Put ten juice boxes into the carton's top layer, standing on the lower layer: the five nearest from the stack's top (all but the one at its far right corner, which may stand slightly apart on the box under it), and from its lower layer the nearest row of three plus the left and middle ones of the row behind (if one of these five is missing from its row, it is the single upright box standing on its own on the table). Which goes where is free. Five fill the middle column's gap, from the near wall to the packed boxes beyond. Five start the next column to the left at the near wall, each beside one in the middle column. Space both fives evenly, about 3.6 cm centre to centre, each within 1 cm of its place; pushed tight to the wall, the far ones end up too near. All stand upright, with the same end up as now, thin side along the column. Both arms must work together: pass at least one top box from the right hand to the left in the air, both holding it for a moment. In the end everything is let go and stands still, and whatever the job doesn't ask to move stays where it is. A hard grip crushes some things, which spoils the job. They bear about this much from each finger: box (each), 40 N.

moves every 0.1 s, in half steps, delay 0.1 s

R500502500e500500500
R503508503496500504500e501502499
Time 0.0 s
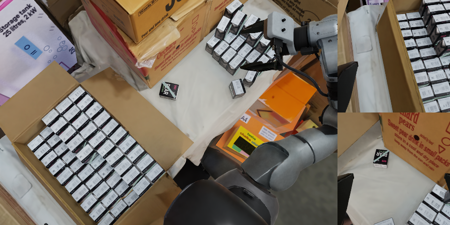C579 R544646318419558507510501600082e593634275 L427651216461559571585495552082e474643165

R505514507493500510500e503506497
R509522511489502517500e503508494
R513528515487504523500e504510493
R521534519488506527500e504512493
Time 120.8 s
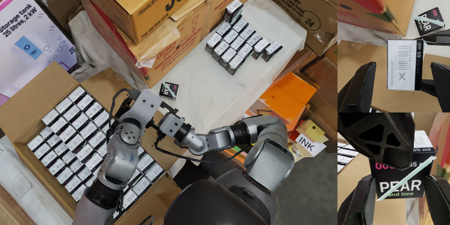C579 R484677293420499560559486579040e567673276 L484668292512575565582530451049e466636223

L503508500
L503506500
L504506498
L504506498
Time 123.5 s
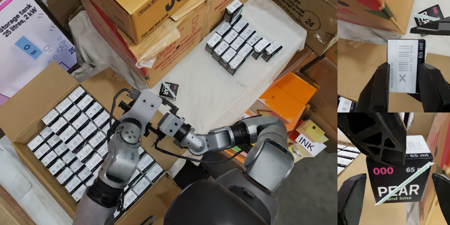C579 R484676293420498560560486579058e567673276 L484670292511576564582530451023e466636223

R521504489
R542504479
R580504478497504500500 L494498492499502499500
R607504487494506503500 L487496482
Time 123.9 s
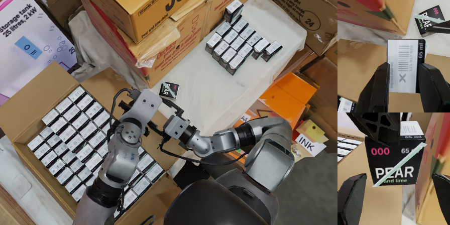C579 R490679292421501561560485579058e572671275 L484670292511576564582530451023e465636223

R625508512492512503500 L469494457493506496500
R626506532489514506500 L457492438488508495500
R627510552489518506500 L445494427487510496500
R627518563487520505500e547428481 L452498425487512496500
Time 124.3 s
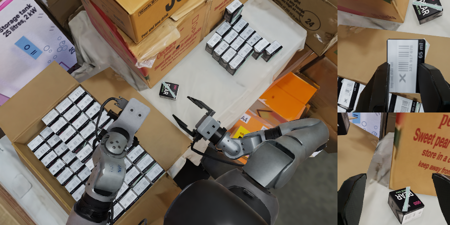C579 R512682294425506566565486575058e588659272 L478668284516578561582525448023e462634215

R629524567486522503500e536442479 L452502425487512496500
R632526570487522502500 L452502425484512496500
R634526570489522500500 L449504426484512496500
R640528570487524499500 L446508426486512495500
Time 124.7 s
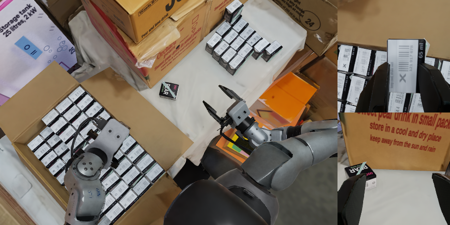C579 R535687305433511573573492568058e594648269 L469667270522582554579518441023e460631202

R643532569486524498500 L443512426487512496500
R647534568486526495500 L443514423486510495500
R653536568487526493500 L443514423484510496500
R657536569488526492500e505512480 L442516422486510495500
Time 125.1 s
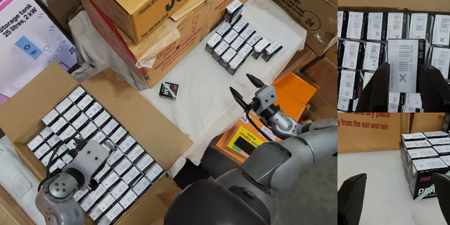C579 R557692316441518579580499560058e595646269 L460668257528584546575511435023e460630193

R663534569488528492500e505522472 L442516422484510494500
R664534570487528491500 L442516419484508494500
R638524560490524490500 L451512433487506496500
R618516546491522492500 L460512444489504498500
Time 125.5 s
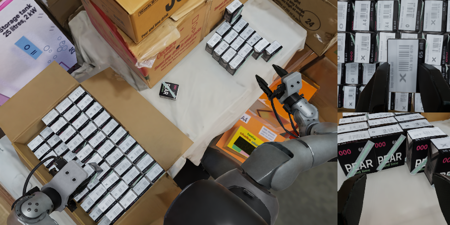C579 R579699327451525583586502551058e594651267 L450670245533587538571503430023e461631189

R579506524494514492500 L478508468493502499500
R551500509498510493500 L488508481
R530496500500506494500 L497506489
R524496500500506494500 L498506490
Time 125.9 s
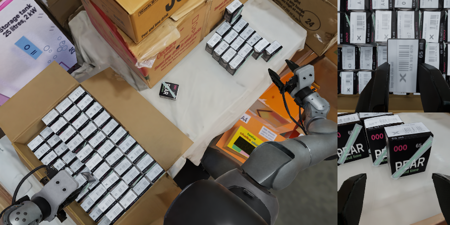C579 R589701331456529585589502546058e592655267 L446671240534587535569502428023e461632188

R523496502500506494500 L497506492
R521496501500506494500 L498506493
R518496501501504496500 L497504494
R513496501 L500502497
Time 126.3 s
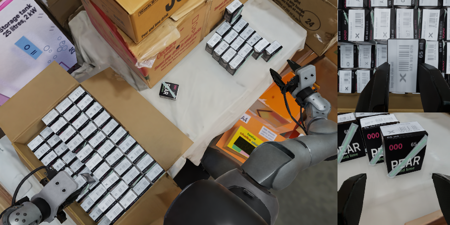C579 R590701331457529586590501544058e592655267 L446671240534588534570501428023e461632188

R507498501
hold
hold
hold
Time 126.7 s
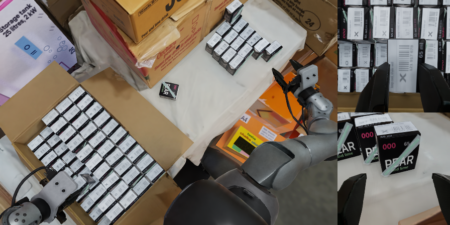C579 R592701331458529586590500544058e592655267 L446671239534588534570500429023e461632188

hold
R496504507 L500512500
R495508514501502501500 L499524499
R494514521501504501500 L500540500
R495520523501506501500 L500550503
R493518526 L505552507500502500500
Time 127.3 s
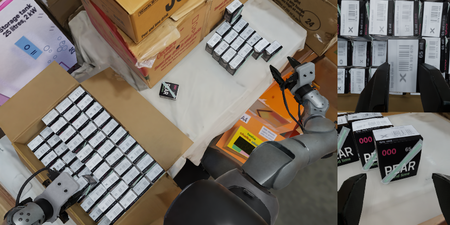C579 R590702335459527587590500543058e590657269 L446677239535588533571499430023e461634187

R494516527501504499500 L509550508499504499500
R493512526e474528511 L507540507
R494510524 L504532504499502499500
R494506519 L503524503
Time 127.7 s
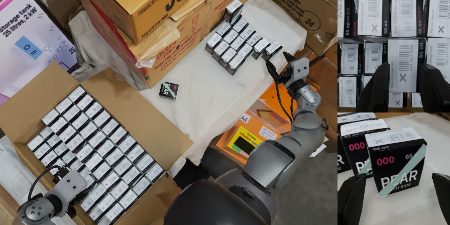C579 R588704340461525589592501540058e585663272 L447685239536588532570497429023e461637188

R495504517 L504520501
R495506509 L503516500
R496506507 L501512501
R497504503 L500506503
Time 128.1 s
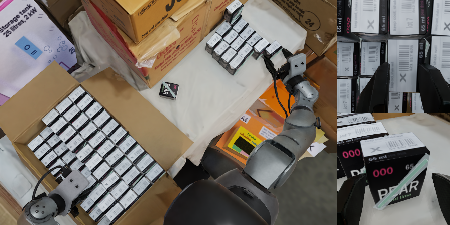C579 R587704343461525589592500540058e582665274 L448689239536588531570496429023e461638189

R497504500 L502504504
R499504499 L503504503
R496504499 L502504504
L503504503
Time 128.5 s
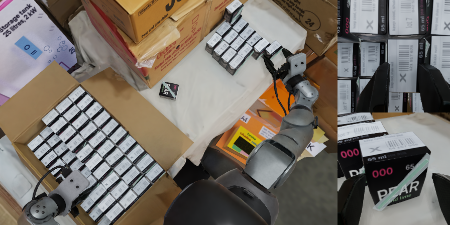C579 R587705343461526589592500540059e581665275 L448689239537588531570496429023e461638189

L500504503e499492501
L501504501
L500504500
hold
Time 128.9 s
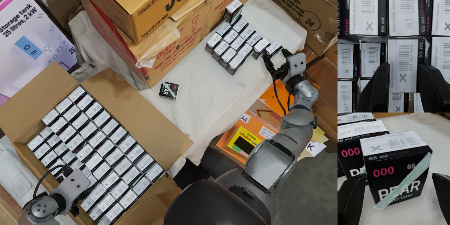C579 R587705343461526588591500540059e580665275 L448689239536588531569497428023e460638189

hold
hold
R500500500500500500477 L499502499500498500514
R500500500500500500477 L500502500500498500511
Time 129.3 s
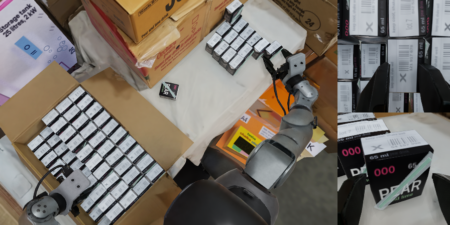C579 R587705343461526588591500541054e581665275 L448689239536588531569497428025e461638189

R500498500500500500487 L500502497500498500506
R500498500500500500493
R500498500500500500493
R501498501500500500493 L501496501
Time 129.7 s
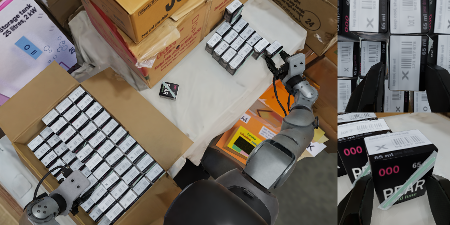C579 R586705343461526588591500541043e582664274 L448690239535588532570497429033e461638189

R504478496 L500484503
R508456488 L500470503
R489428474502496504490 L502450504
R468406470507496510490 L505436507503498500500
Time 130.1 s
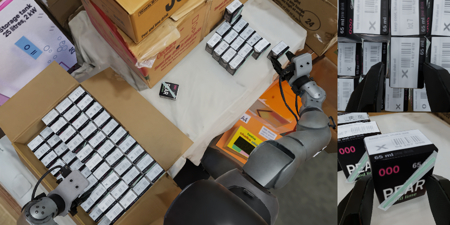C579 R590701340462530587591497541043e589657271 L447687239535588532570498429033e461636188

R444412467512494511504e544410467 L510440515504496501500
R421430468512492514500e526438472 L515454519506496500500
R381448461516484512490 L524466527506494500500
R358456456519480509490 L527468533507492501500
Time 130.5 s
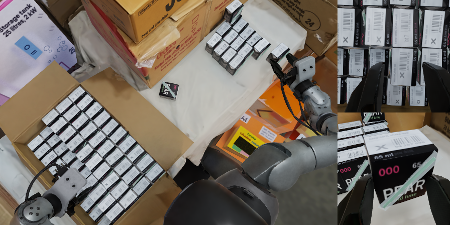C579 R582689333458527587590499544043e597642267 L449678241534588534572499430033e461632188

R342466444519476509504 L537472548510486504500
R346474437517478508500 L546476562513484507500
R347474435516478509500 L555478570514482505500
R346474434514476508500 L558478573514482505500
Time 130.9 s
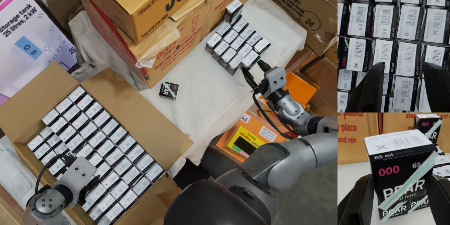C579 R557685325448517583584496554043e596641268 L456673250529586542577505436033e461630189

R349476434514476505500 L558478573514480505500
R350476432514478505490 L557478571516480506500
R352478431514478505490 L555476570516480506500
R353478429514478505504 L554476569516480506500
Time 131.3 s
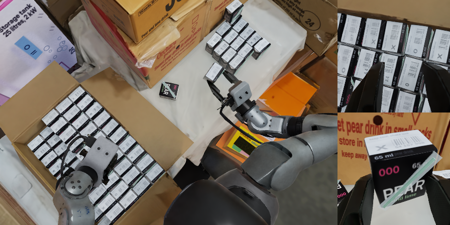C579 R530682315436509577576494564042e593648271 L466670263521583552583513446033e460629196

R356478429513478504500 L555474570516480506500
R357478431513478504500 L552474570516478506500
R360478430513478504500 L552472570516478506500
R360478430514478502500 L548472569516478506500e519518580
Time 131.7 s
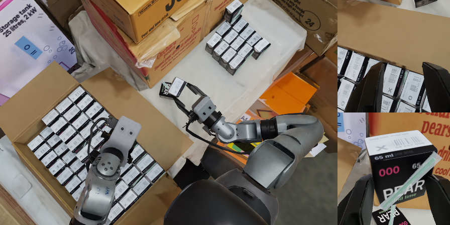C579 R504679304427501568568490573042e583663274 L477667276512578561588521457033e461630207

R387480442511482502500 L538476557514482505500e518518566
R413486455510488501500e428544493 L526478546513484504500
R455488475506494503500e463524490 L507482525509488502500
R480482487504496504500 L503488514504494501500
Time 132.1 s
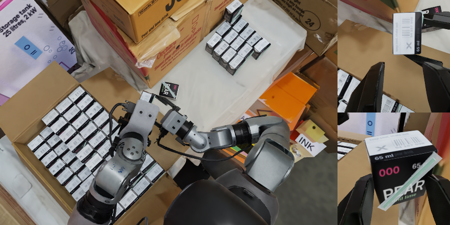C579 R485679295420499561560486579042e569673275 L484665285503574567591526467033e463633218

R496480496505498507500 L499488507
R494476495503498508500 L500490506
R494474495502498510500 L502492504
R494474495502498510500 L500492506
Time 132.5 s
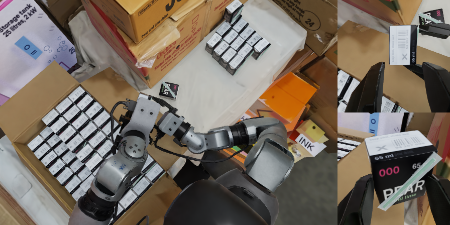C579 R484679295420499560559484579042e567674275 L484664286502574567591526469033e464633219

R496476496500500508500 L502492504
R497484497500500506500 L500494503
R500490500
hold
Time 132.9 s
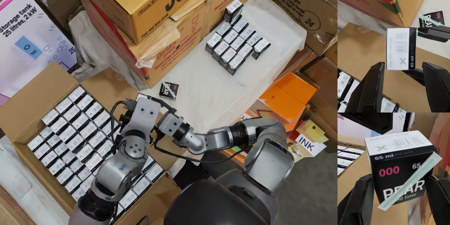C579 R483677294419496559559486580042e567674275 L485663286502573568591527469033e464633220

hold
hold
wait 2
L500508508501502499516
L501518517501502499516
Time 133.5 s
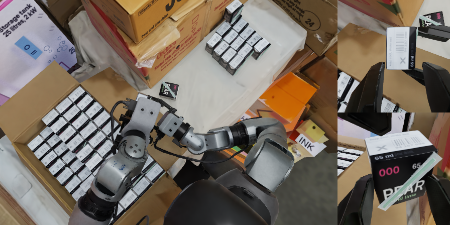C579 R483676294420496559559486579042e567674275 L485663286503573568591526468037e464633220

L497526524500500500508
L494532527
L492530523
L492524517
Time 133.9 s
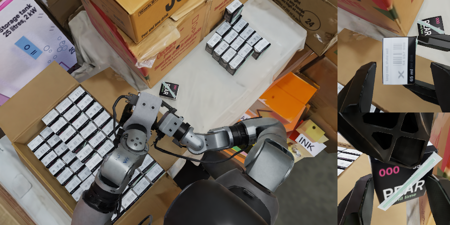C579 R483676294420496559559486579042e567674275 L486667290504573569591525467049e465635222

L493516507
L494510503
L496508499
L496506499
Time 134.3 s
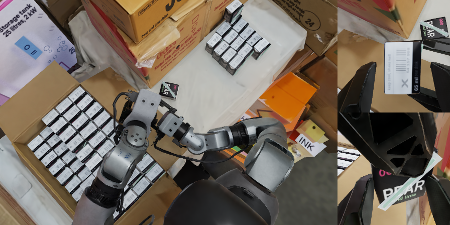C579 R483676294420496559559486579042e567674275 L485668292504573569591525468049e466636223

L499506499
L497506497
L499504499
hold
hold
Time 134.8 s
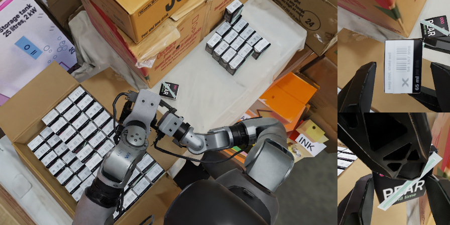C579 R483676294420496559559486579042e567674275 L485669292504573568591525468049e466636223

hold
L499500499500500500470
L500500500500500500470
L500500500500500500482
L500502500499500499494
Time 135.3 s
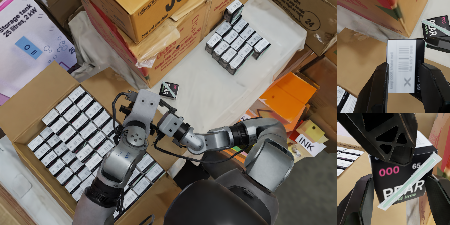C579 R483676294420496559559486579042e567674275 L484669292503573569591526469024e466636223

L501502499499500499495
L501502499500500500495
L501500499500500500495
L501500499500500500506
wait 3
R500500500500500500522
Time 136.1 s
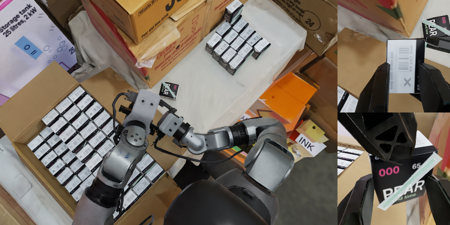C579 R483676294420496559559486579042e567674275 L484669292503573569591526469023e466636223

R500500500500500500522
R500500500500500500513
L500498503
hold
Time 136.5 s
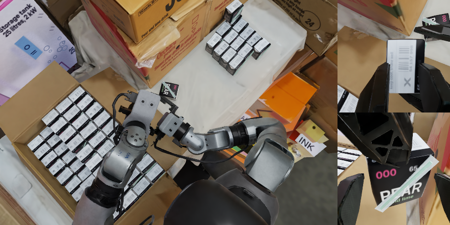C579 R483676294420496559559486579063e567674275 L484670292502573568591526469023e466636223

hold
hold
R508502494
R517502488
R529502478 L487496488496504499500
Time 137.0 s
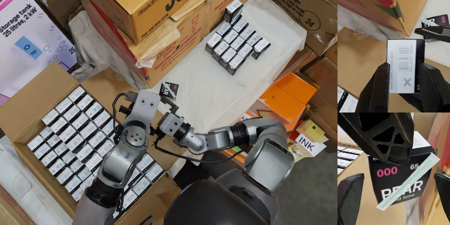C579 R484677294420496560560486579063e568674274 L484669292503573568591526468023e465636222

R538500470 L475494474494508497500
R540498472 L438492440489516500500
R537496477 L417494413483524498500
R533494487 L404494398480530498500
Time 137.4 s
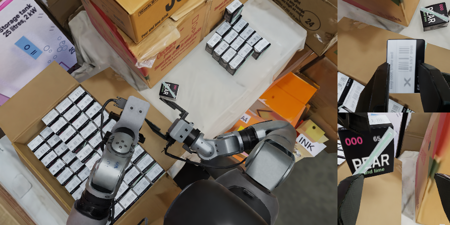C579 R491677290420497560560486579063e574672273 L477668285509576564590521463023e463633215

R534496493 L408500396479534497500
R534494499 L408510396477534495500
R537494504 L401516395477532495500
R544492514 L398520395477532495500
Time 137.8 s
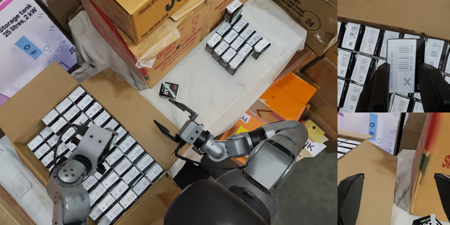C579 R497677289420497559559485579063e580668272 L460668266523582552583511445023e460629199

R550492519 L394522391477532495500
R543492518 L411518407480526498500
R532494516 L426514424484518499500
R517500511 L461508456490510499500
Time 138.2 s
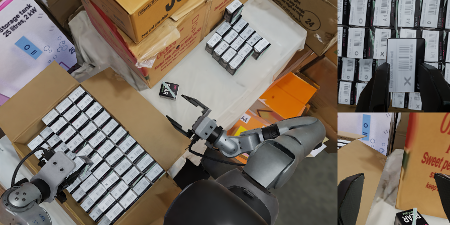C579 R505675292420495560560485579063e586661273 L443671249533587537572502431023e460631197

R509502505 L479506478
R504506501 L495504490
R503508500 L500504497
R503508500 L500504497
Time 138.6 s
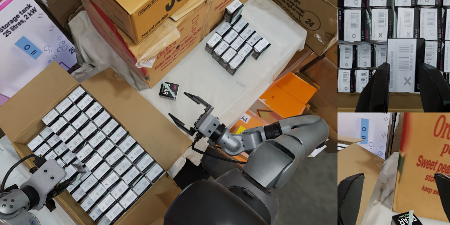C579 R506674293420494559560486579063e586659274 L440671246534588534570500429023e460632198

R503508500 L500504497
R503506500
R501504499
hold
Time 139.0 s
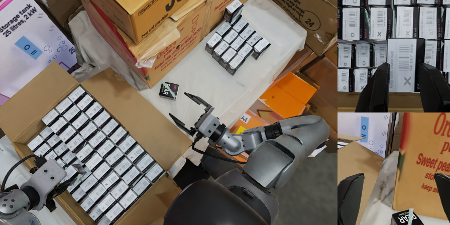C579 R507675293420495560560486579063e587659273 L440671245534588533570499429023e460632198

hold
hold
L500512500
L499524499
L500540500
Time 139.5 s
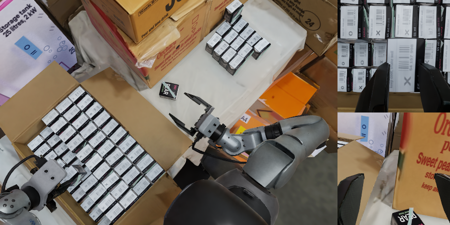C579 R507675293420495559560486579063e587659273 L440673245535588533571498429023e460633198

L502548504
L505550507
L507548507
L507538507500502500500
